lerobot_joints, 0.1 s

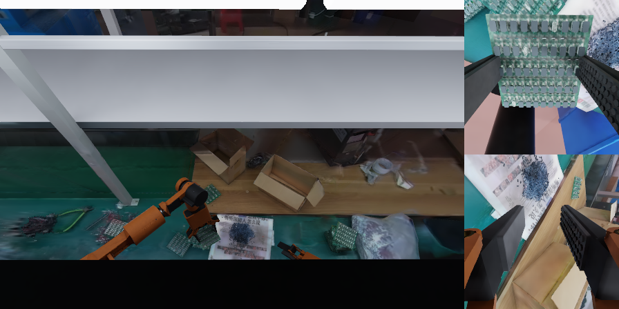R joints 100 -51 -151 -80 84 1 -144, 287 -199 162, 57 57 -60, 39 45 80, 34. L joints -100 -102 131 -66 -11 83 -71, 354 102 121, -17 -16 -97, 50 -86 5, 69. Torso joints 256. Base. Camera 56 1 1055, 61 0 -79, 0 -100 0
{"right_j1.pos": 99.5, "right_j2.pos": -51.1, "right_j3.pos": -151.3, "right_j4.pos": -80.0, "right_j5.pos": 84.2, "right_j6.pos": 0.8, "right_j7.pos": -143.8, "right_grip.pos": 47, "left_j1.pos": -100.2, "left_j2.pos": -102.2, "left_j3.pos": 130.9, "left_j4.pos": -66.1, "left_j5.pos": -11.1, "left_j6.pos": 83.0, "left_j7.pos": -70.6, "left_grip.pos": 95, "t1.pos": 256.5, "forward.pos": 0.0, "left.pos": 0.0, "turn_left.pos": 0.0}

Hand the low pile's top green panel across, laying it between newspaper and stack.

{"right_j1.pos": 103.2, "right_j2.pos": -51.1, "right_j3.pos": -158.7, "right_j4.pos": -79.4, "right_j5.pos": 85.3, "right_j6.pos": -4.8, "right_j7.pos": -141.0, "right_grip.pos": 50, "left_j1.pos": -101.2, "left_j2.pos": -102.8, "left_j3.pos": 133.0, "left_j4.pos": -64.5, "left_j5.pos": -12.4, "left_j6.pos": 82.1, "left_j7.pos": -73.6, "left_grip.pos": 81, "t1.pos": 256.5, "forward.pos": 0.0, "left.pos": 0.0, "turn_left.pos": 0.0}
